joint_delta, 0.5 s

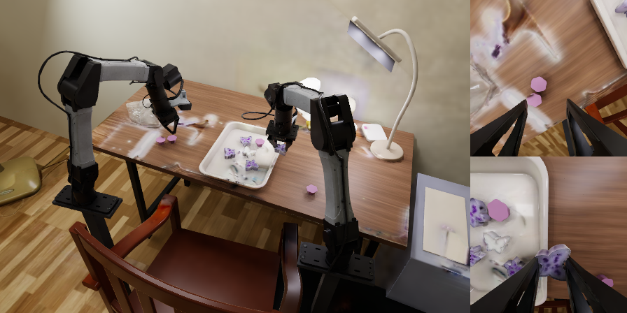R joints 35 120 101 -65 6 38, 361 -169 81, 15 -2 -99, -6 -100 2, 39. L joints -22 104 81 -57 4 20, 341 249 92, 13 -13 -98, -68 -73 0, 60. Camera -608 -261 872, 72 20 -66, 27 -96 2

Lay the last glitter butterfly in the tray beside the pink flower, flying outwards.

R523599674453475342483 L581422385582529498501
